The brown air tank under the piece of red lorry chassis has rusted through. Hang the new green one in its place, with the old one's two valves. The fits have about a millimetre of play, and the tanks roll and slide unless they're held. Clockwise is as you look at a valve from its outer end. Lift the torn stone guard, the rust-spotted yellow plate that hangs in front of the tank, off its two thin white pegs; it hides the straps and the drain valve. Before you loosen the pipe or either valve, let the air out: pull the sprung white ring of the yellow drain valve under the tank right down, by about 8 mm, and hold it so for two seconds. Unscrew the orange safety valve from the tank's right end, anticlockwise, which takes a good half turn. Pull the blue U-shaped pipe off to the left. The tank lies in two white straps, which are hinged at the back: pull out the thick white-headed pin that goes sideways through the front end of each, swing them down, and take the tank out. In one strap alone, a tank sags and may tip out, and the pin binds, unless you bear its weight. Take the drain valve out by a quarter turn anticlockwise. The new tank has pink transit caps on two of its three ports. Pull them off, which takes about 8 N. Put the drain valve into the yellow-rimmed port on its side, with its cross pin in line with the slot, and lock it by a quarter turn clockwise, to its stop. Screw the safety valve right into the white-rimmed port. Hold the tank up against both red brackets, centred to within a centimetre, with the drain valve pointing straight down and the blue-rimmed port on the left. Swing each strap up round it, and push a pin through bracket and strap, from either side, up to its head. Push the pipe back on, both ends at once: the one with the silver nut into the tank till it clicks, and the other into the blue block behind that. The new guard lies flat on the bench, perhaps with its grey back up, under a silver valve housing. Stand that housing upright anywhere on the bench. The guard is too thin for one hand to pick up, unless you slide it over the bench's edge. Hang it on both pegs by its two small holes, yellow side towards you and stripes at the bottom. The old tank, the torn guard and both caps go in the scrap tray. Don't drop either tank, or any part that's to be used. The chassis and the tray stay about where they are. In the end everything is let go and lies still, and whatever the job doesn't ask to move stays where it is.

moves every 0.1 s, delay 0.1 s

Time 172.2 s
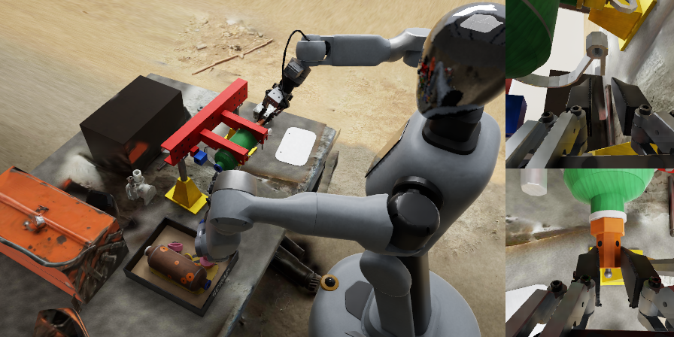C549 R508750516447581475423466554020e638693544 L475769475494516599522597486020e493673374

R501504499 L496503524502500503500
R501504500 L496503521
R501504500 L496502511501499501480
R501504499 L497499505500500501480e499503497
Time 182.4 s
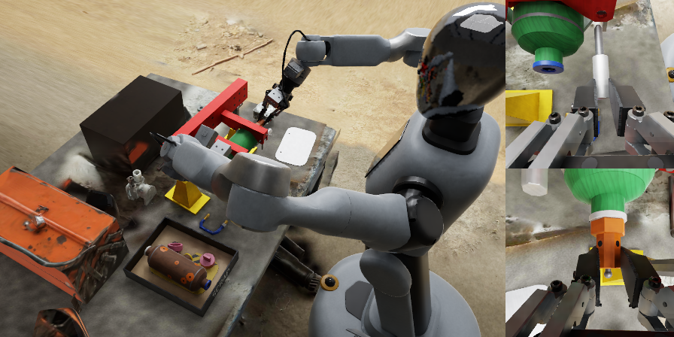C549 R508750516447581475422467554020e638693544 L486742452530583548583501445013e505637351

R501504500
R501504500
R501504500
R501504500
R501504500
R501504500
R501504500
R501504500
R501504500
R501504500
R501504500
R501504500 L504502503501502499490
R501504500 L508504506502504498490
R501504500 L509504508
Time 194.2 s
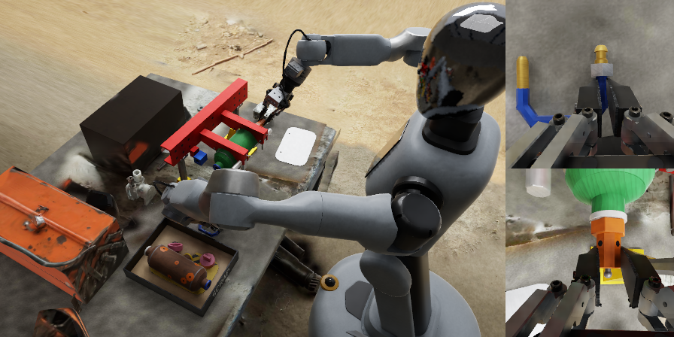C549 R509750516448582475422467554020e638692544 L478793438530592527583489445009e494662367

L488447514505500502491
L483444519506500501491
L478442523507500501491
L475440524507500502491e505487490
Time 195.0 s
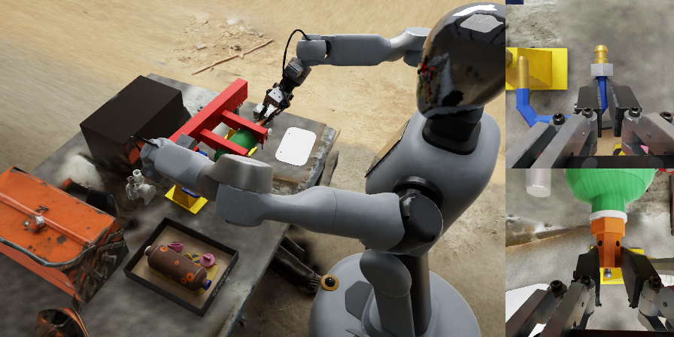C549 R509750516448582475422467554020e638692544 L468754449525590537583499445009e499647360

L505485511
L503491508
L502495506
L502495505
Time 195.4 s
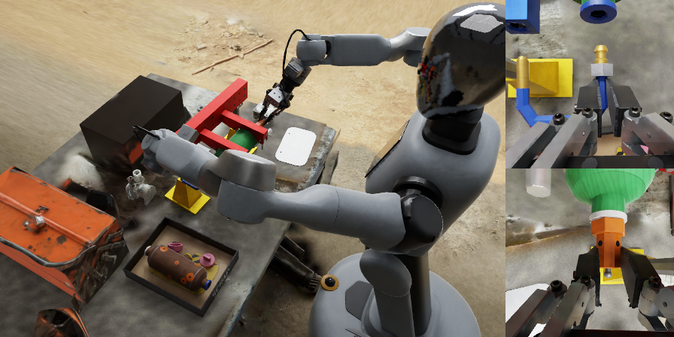C549 R509750516448582475422467554020e638692544 L469750452525589538583500445009e500645360

L501496504
L500497503
L500498503
L500498502
L500498502
L500498502
L500498502
L500498502
L500498502
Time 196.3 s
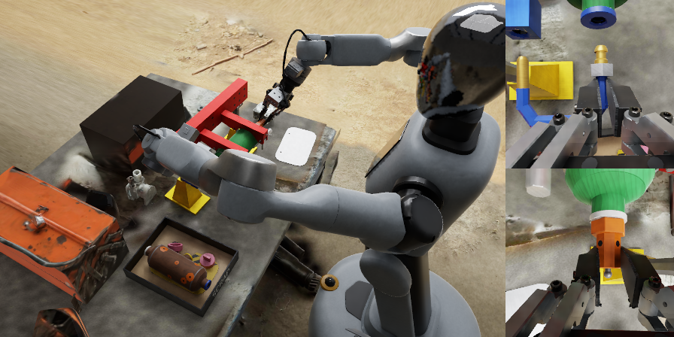C549 R509750516448582475422467554020e638692544 L469749452525589538583500444009e500645360

hold
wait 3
L501499503
L503499506
L504499508
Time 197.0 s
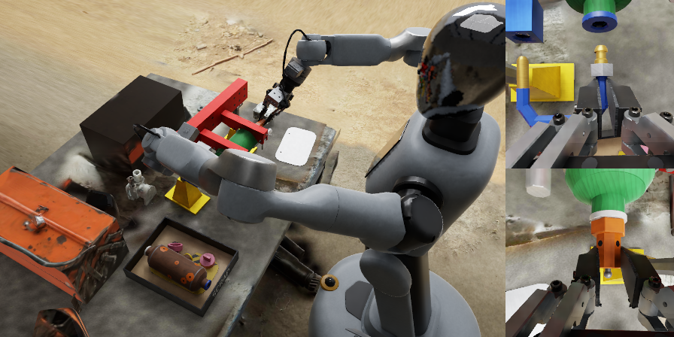C549 R509750516448582475422467554020e638692544 L470749453525589539583501444009e500644360

L504500507499501500491
L503501504
hold
L500502499
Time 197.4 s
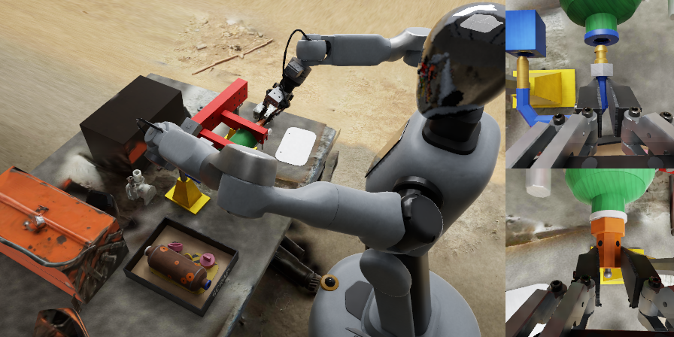C549 R509750516448582475422467554020e638692544 L471748456526589538582501443009e500644362

L500502499
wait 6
L502500502
L504500504
L505500506
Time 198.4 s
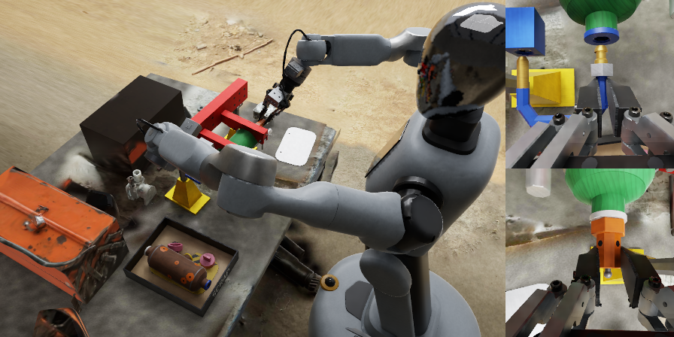C549 R509750516448582475422467554020e638692544 L471749456526589538583500444009e500644363

L506500507500499500491
L505500508
L506500507
L504499505
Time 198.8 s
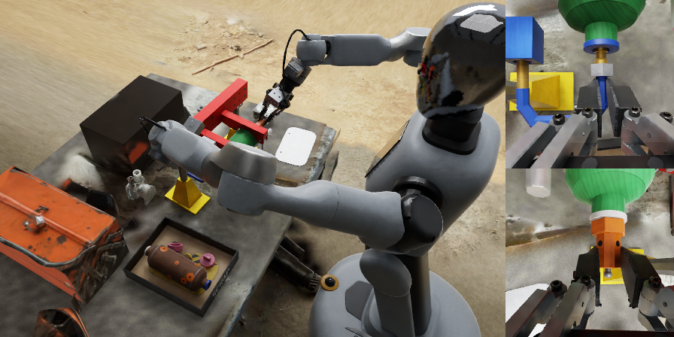C549 R509750516448582475422467554020e638692544 L472749458525589537583500445009e500644364

L503499505
L503499504
L503499504
L503499504
L503499504
L503499504
L503499504
L503499504
L503499504
L503499504
L503499504
L503499504
R499500499 L504498507
R497500497 L506498509
R497500495 L507497511
R496500494 L508497511
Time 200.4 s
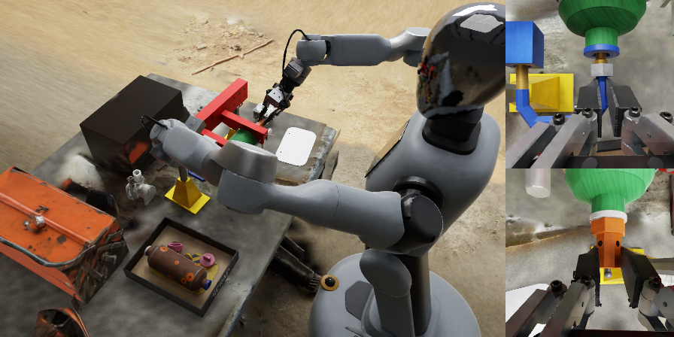C549 R509750516448582475423467554020e638692544 L473749459525589537584500445009e500644364

R496500495 L506497509
R496500495 L508497511
R497499495 L507497510
R497499495 L507497510
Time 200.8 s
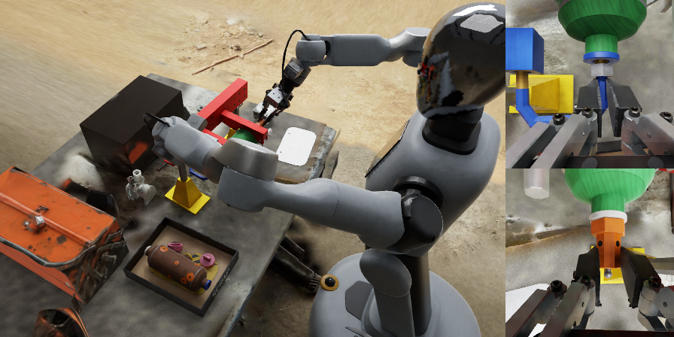C549 R509750516448582476423468555020e638693544 L474749460525590536584499445009e500643365

R497499495 L507497510
R497499495 L507497510
R498499497 L505498508
R499499499 L504498505
R501499500 L503499503
R502499502 L501499501
hold
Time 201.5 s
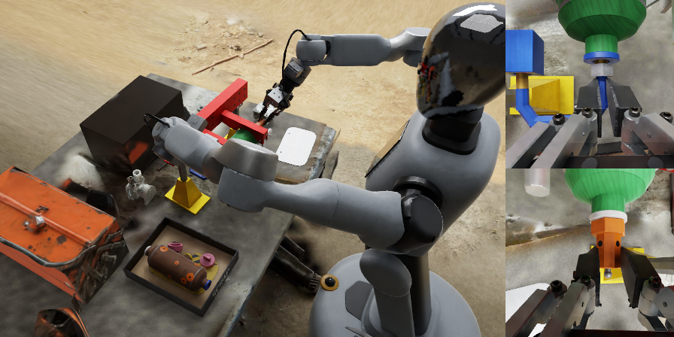C549 R509750516448582475423467554020e638692544 L474749460525589537583500445010e500644365

hold
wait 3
R498500498 L502498504
R496500496 L504497507
R495500494 L505497509
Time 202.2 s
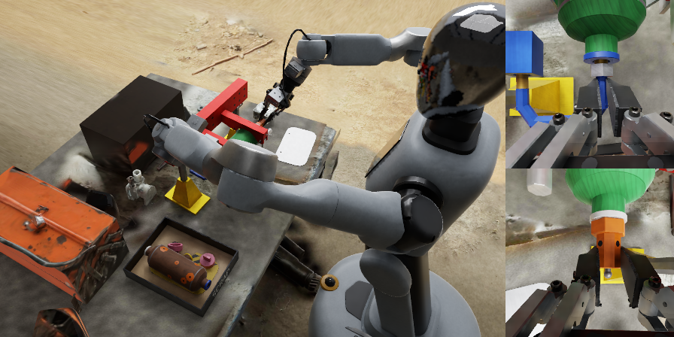C549 R509750516448582475422467554020e638692544 L474749460525589537583500445010e500644365

R494500492 L507496511
R495499492 L507496510
R495499492 L507496510
R495499492 L507496510
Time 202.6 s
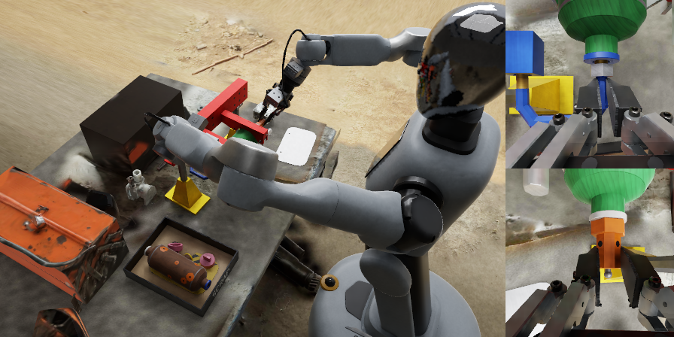C549 R509750517449582476423468555020e638692544 L474749460524590536584499445010e500643365

R495499492 L507496510
R497499494 L505498507
R498499497 L503499504
R500499499 L501499502
R501499501 L499500498
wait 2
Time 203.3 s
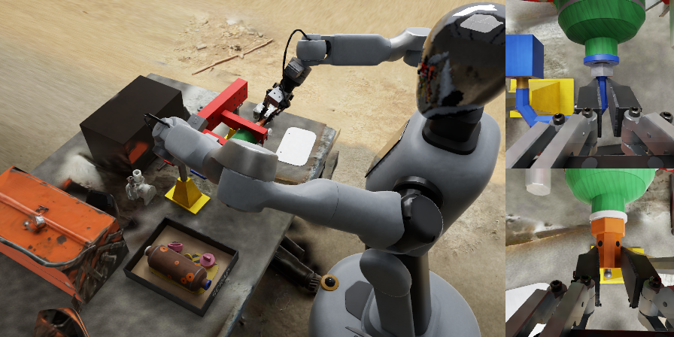C549 R509750516448582475422467554020e638692544 L474749461525589538583500444010e500644365

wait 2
R500500500500500500519 L499501500499500501514
R500500500500500500519 L499501500499500501510
R500500500500500500517 L500500500499500500508
R499500502501500500506
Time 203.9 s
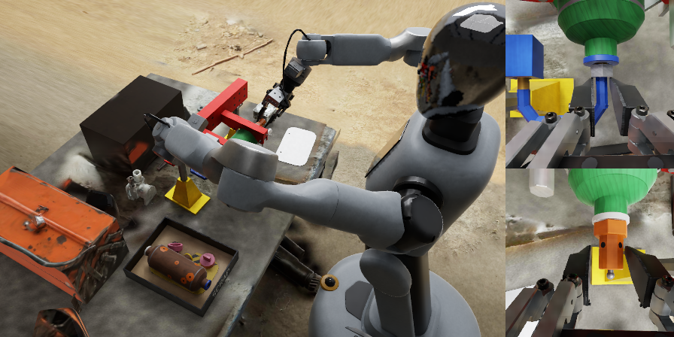C549 R509750516448582474422468554034e638692544 L474749461525589537583500444018e500644365

hold
hold
hold
R503492503 L498491498
R508486505 L496482495
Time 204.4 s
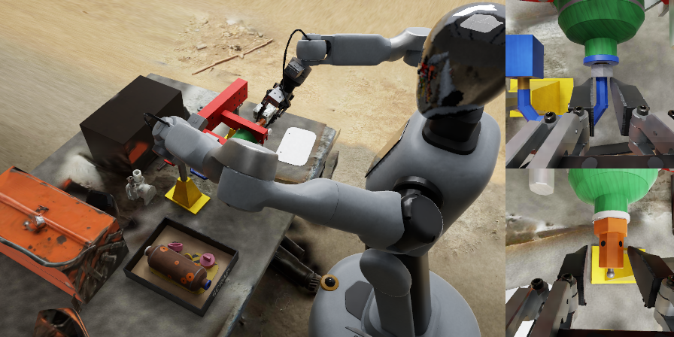C549 R510750516449582475422468553037e639692544 L475748460526589537583499444018e500643362

R515488513501499498500 L503475491507496499506
R519493519503497495500 L513475486513492497506
R518516527506495491490 L532483479521489493526
R515535530507493488490 L545488478526487492523
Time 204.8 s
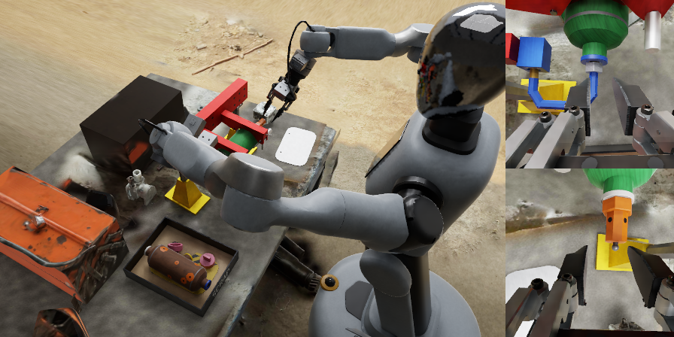C549 R516747521454585475418470549036e640690545 L476738457523583551588505452026e504643349

R515548530507492486481 L554491474528486490540
R515547531507492486487 L558489476529486490528e540555404
R515547532507493486483 L557488476530485489540e550564412
R515547532507493486489 L556487477530485489529
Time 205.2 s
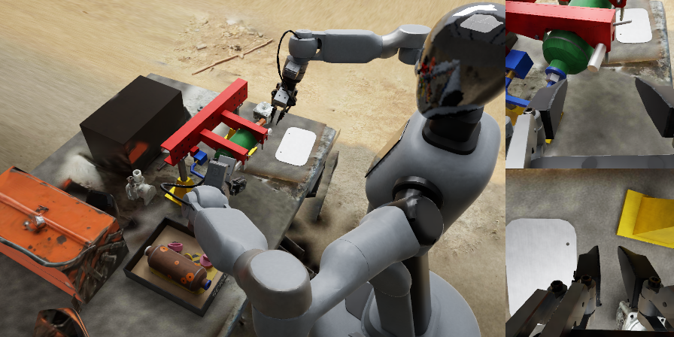C549 R523765533474595481408482535017e632691545 L491733446515551584597510477069e517658311

R514543529507493487492 L552489479527487491524
R513538526506494488500 L547490481525488491511
R509528520505496491500 L535491486520491493505
R507522516504497493500 L528495488515493494500
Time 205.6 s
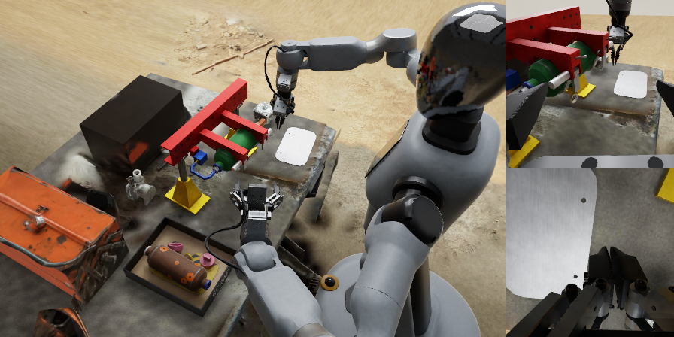C549 R528781543493599488403496525005e622693544 L509728437501515599600503499097e538678289

R504511509502498497500e491494500 L514497494507496497500
R501503504e497493501 L507501498
R500499503
hold
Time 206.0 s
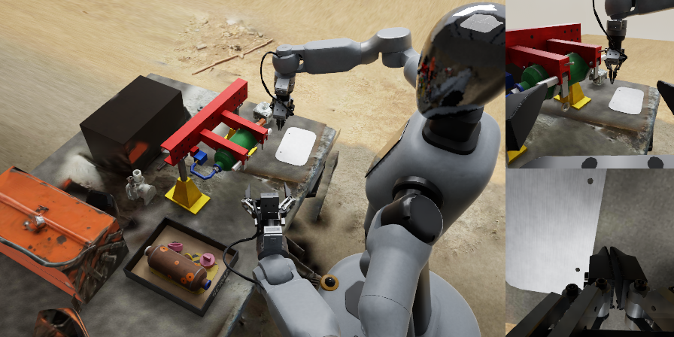C549 R530786546497599490402499522005e619692543 L514727435496506600600499504097e544682286

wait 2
R500510501
R500520501
R502529500
R501533500
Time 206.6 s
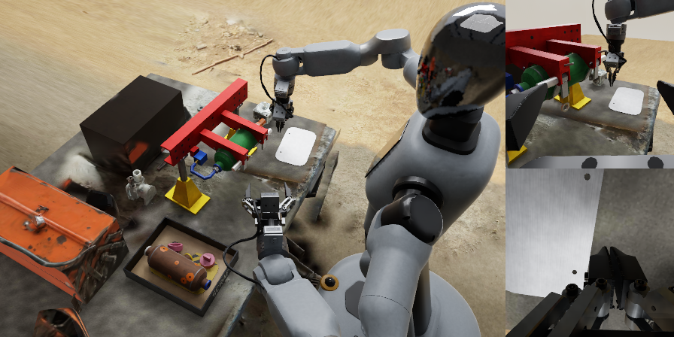C549 R529790547496600491403499522005e618694543 L514727435496506600600499504097e544682286

R501525500
R502516500e493499499
R504508499e499494501
R508505498
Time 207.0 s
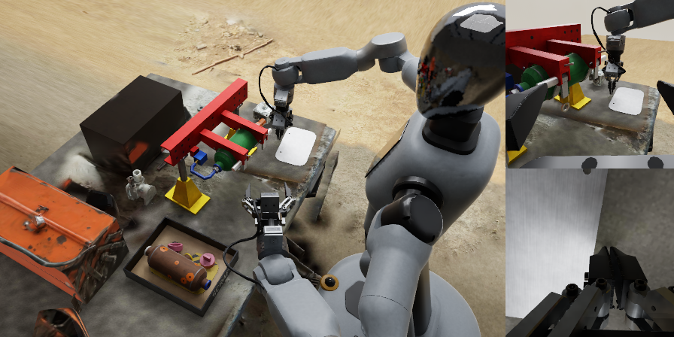C549 R530799547497599490403499522005e617696542 L514727435496506600600499504097e544682286

R514502493
R518501490
R523501488
R525502487
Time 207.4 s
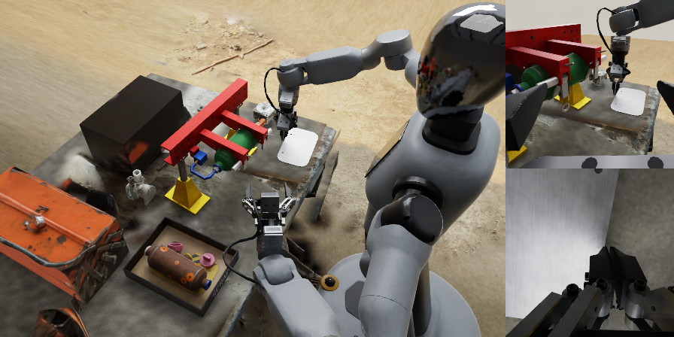C549 R535799545496600491403498523005e622694543 L514727435496506600600499504097e544682286

R524503487
R524503487
R525503487
R525503487
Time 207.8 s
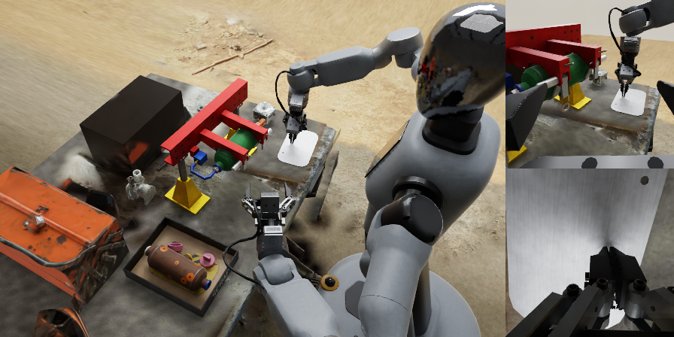C549 R543799541496600491403498523004e630693544 L514727435496506600600499504097e544682286

R521503488
R518503489
R512494493
R507484496
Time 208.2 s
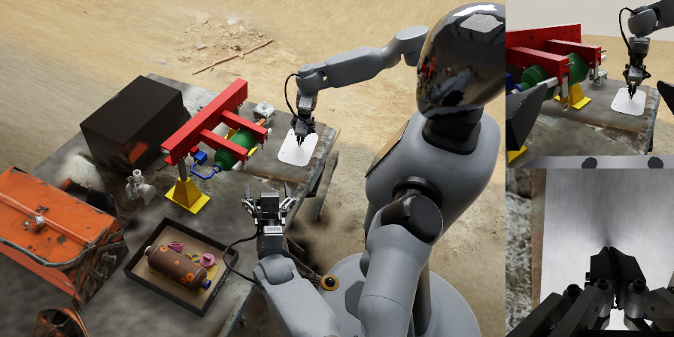C549 R550799537496600491403499522004e637691545 L514727435496506600600499504097e544682286

R503473488504501506500
R503467477508501512500
R510470457512500519515
R512474444516499525515
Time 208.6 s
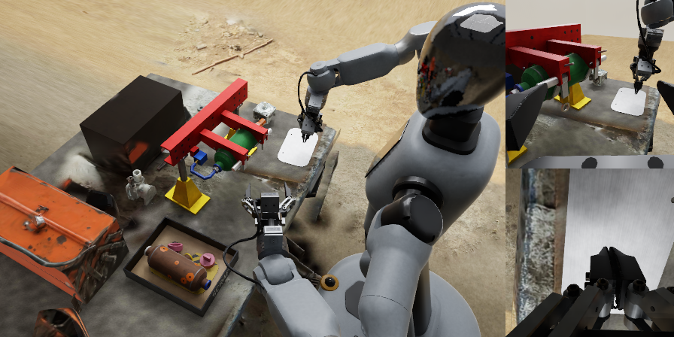C549 R552789533485599500404485525006e648686544 L514727435496506600600499504097e544682286

R519477434517498525522
R521478430514496525514
R515488452505496514509
R512499477e511504495
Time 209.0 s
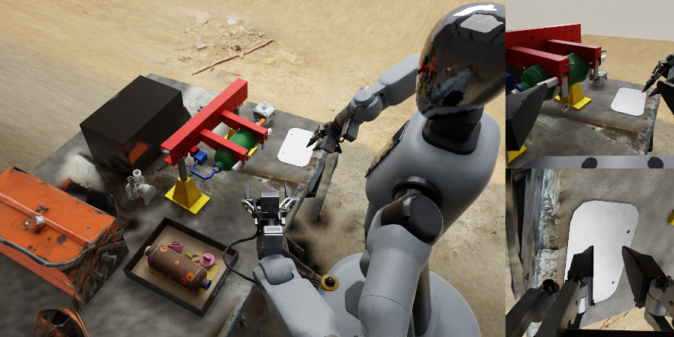C549 R557779514452585521416448516028e666682539 L514727435496506600600499504097e544682286

Re503507498
hold
hold
hold
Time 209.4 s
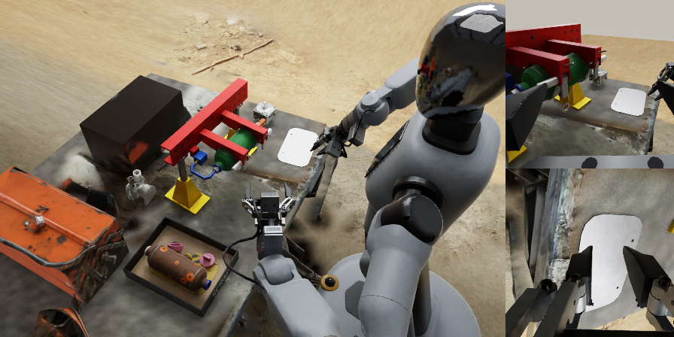C549 R558779511451585520416447515029e669683538 L514727435496506600600499504097e544682286

hold
Re504508497
Re509517493
Re514524489
Re516528486
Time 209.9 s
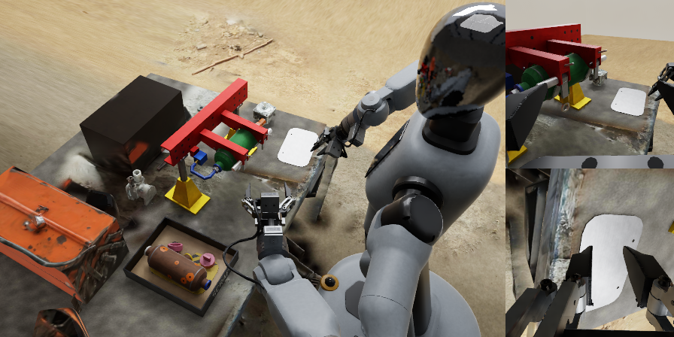C549 R558779511451585521416448515029e671687536 L514727435496506600600499504097e544682286

Re517531484
Re516531482
Re514530482
Re512529481
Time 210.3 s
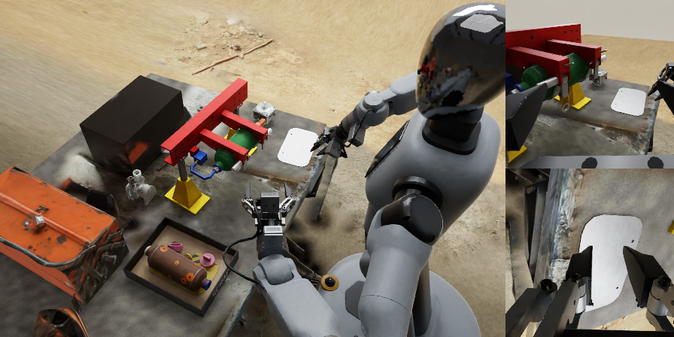C549 R558779511451585521416448515029e677698530 L514727435496506600600499504097e544682286

Re508522485
hold
hold
hold
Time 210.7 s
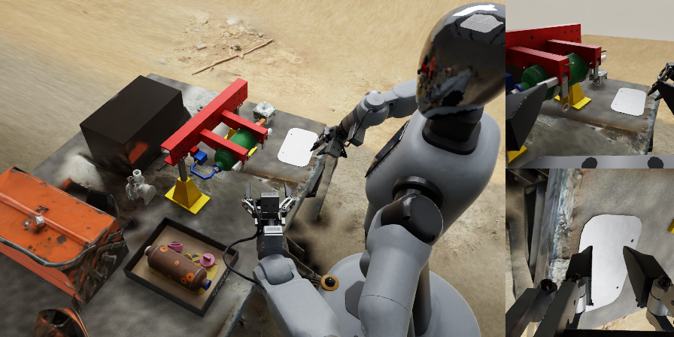C549 R558779511451585521416447516029e681706525 L514727435496506600600499504097e544682286

hold
R508493480508502511500
R515486460516504523500
R539509450506502522500e569494432
R550526471499504523500e575468424
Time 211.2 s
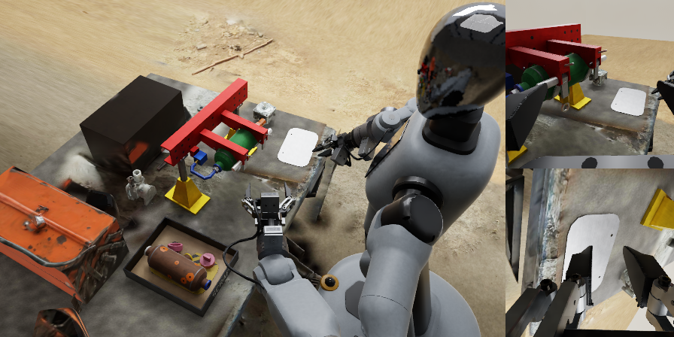C549 R560775504435569532430430509029e690706516 L514727435496506600600499504097e544682286

R558538495496504518500e562456431
R561544505494503515500e547462437
R551538511495503510500e529476454
R537530512498503504500
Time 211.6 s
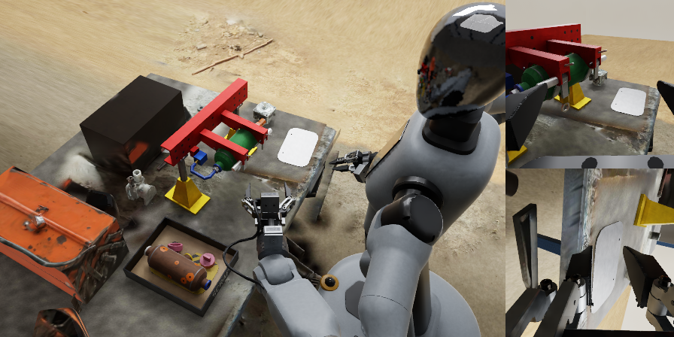C549 R576785499420551530451414516029e710696493 L514727435496506600600499504097e544682286

R513511507
R506506503
hold
hold
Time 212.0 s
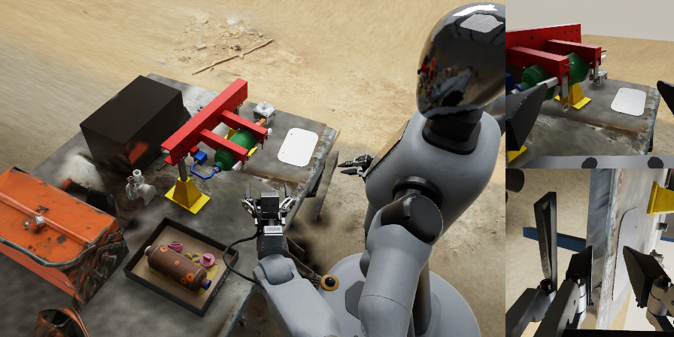C549 R582790501419549531454413517029e712694489 L514727435496506600600499504097e544682286

hold
R492497506498500496494
R484494512496499492494
R467481525495497487481
R458477532494496482484
R446468538494495481487e454516564
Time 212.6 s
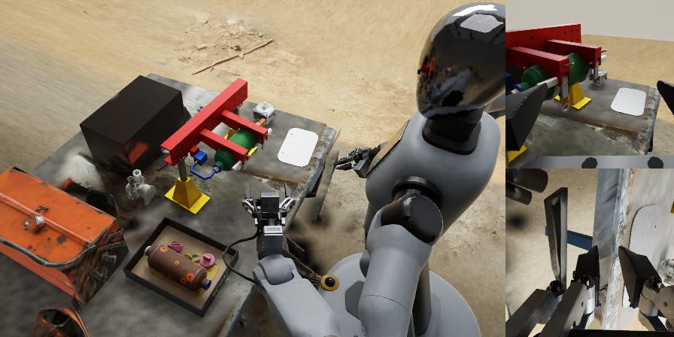C549 R577791507430567525438425524016e706694500 L514727435496506600600499504097e544682286

R445469540493495480495e435511575
R444477546493495480500
R447488551494495478500
R451507551490495472500e400569529
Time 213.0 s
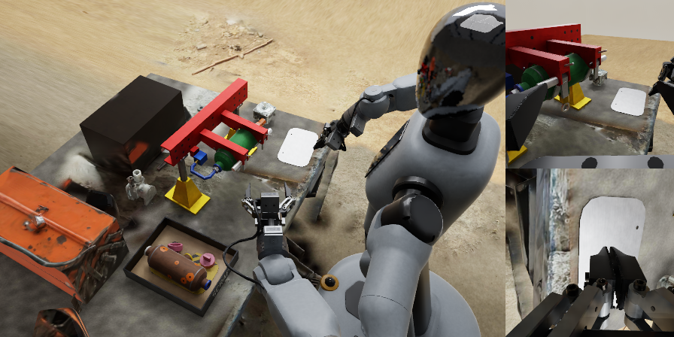C549 R558783520449585512419447526005e683700525 L514727435496506600600499504097e544682286

R440510558488494469500e374573526
R433511561487493468500e353556526
R430510561487492467500e342508536
R440504552490493472500e363476534
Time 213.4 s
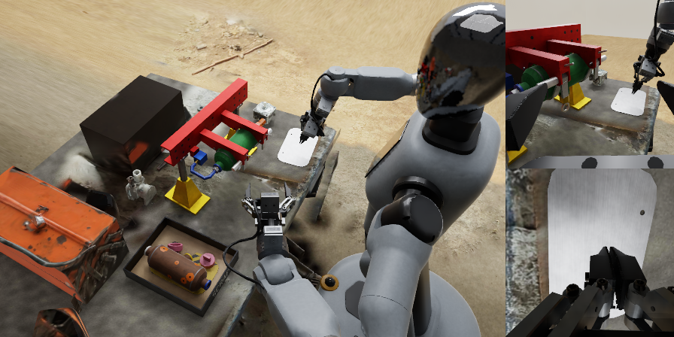C549 R546789533473596498407475528004e656716531 L514727435496506600600499504097e544682286

R455500547494494477500e388458527
R475496538499498486500e434466515
R494497524502502495500
R506504505
